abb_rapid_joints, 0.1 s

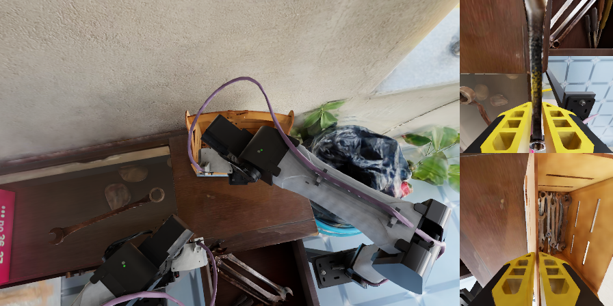R joints 43 107 96 -64 6 -38, 309 -43 149, 25 9 -96, 96 -18 23, 5. L joints -51 71 50 -67 1 38, 118 164 94, 0 -2 -100, -100 -2 0, 13. Camera 141 6 758, 31 -6 -95, -19 -98 0
T_ROB_R: MoveAbsJ [43.5,106.9,95.7,-64.3,6.1,-37.9], vmax, fine, tool0;
T_ROB_R: g_MoveTo 4.9;
T_ROB_L: MoveAbsJ [-50.7,71.2,49.6,-67.4,0.7,38.3], vmax, fine, tool0;
T_ROB_L: g_MoveTo 12.7;

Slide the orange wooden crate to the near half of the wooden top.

T_ROB_R: MoveAbsJ [47.5,98.9,88.8,-66.7,3.1,-41.8], vmax, fine, tool0;
T_ROB_R: g_MoveTo 0.0;
T_ROB_L: MoveAbsJ [-28.8,67.4,47.0,-69.7,0.5,59.7], vmax, fine, tool0;
T_ROB_L: g_MoveTo 0.0;
